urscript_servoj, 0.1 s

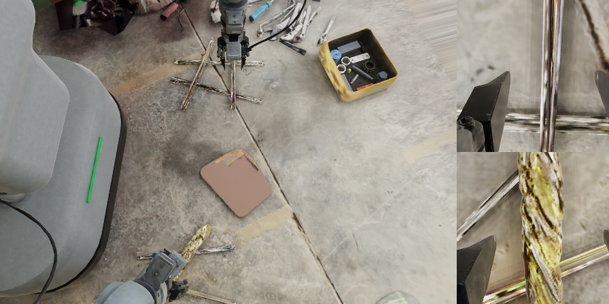R joints -52 30 -38 104 30 -41 -6, 230 -223 72, 11 18 -98, 86 -51 0, 66. L joints 48 -34 18 -69 9 3 52, 343 403 46, 3 -21 -98, -99 -11 0, 51. Camera 366 -182 979, -2 31 -95, 100 7 0
servoj([-0.9100, 0.5239, -0.6598, 1.8222, 0.5189, -0.7242, -0.1011]) # right
rq_move(89) # right
servoj([0.8292, -0.5880, 0.3102, -1.2129, 0.1599, 0.0606, 0.9032]) # left
rq_move(127) # left

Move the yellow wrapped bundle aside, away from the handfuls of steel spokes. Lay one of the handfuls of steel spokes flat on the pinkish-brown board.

rq_move(88) # right
servoj([0.8095, -0.5998, 0.3269, -1.1907, 0.1882, 0.0189, 0.9124]) # left
rq_move(128) # left
